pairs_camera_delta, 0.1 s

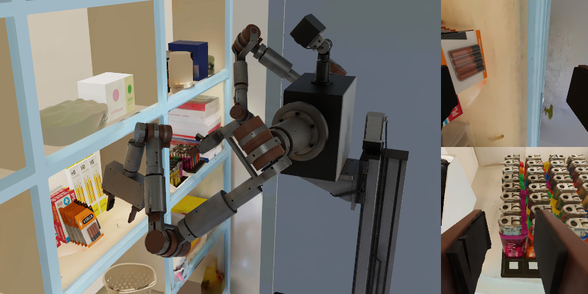R -115 19 2095, -79 46 41, 28 -33 90, 29. L -304 199 1526, -27 85 45, 87 42 -26, 72. Camera 830, 0 -94 -34

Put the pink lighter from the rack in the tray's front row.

R: position x=-5 y=-1 z=+2 rotation rx=+0.0 ry=+0.1 rz=+0.0 grip=-1 | L: position x=+0 y=+0 z=+0
